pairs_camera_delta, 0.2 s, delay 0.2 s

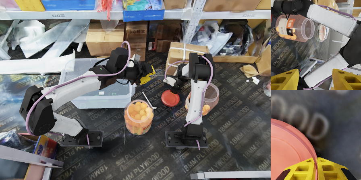R 273 8 1144, -14 42 90, 51 -74 43, 2. L 69 -67 732, 89 4 45, 40 -53 -75, 43. Camera 1011, 0 -50 -86

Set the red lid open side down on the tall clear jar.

R: position x=+2 y=-16 z=-23 rotation rx=+0.4 ry=+0.5 rz=+0.8 grip=-2 | L: position x=+0 y=+0 z=+0 grip=-1
